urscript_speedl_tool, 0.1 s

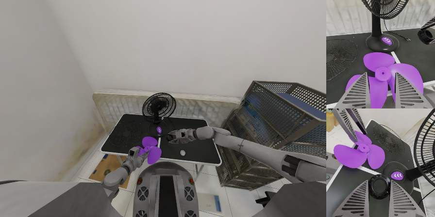R 62 680 459, -64 68 35, -5 -49 87, 55. L -153 726 371, 23 60 77, 96 1 -29, 69. Base. Camera 811, 0 62 78, 100 0 0

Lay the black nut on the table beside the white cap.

speedl(in_tool([-0.061, -0.064, 0.039, 0.35, -0.22, 0.54]), a=5) # right
rq_move(150) # right
speedl(in_tool([0.000, 0.000, 0.000, 0.00, 0.00, 0.00]), a=5) # left
rq_move(107) # left
set_base([0.000, 0.000, 0.00])
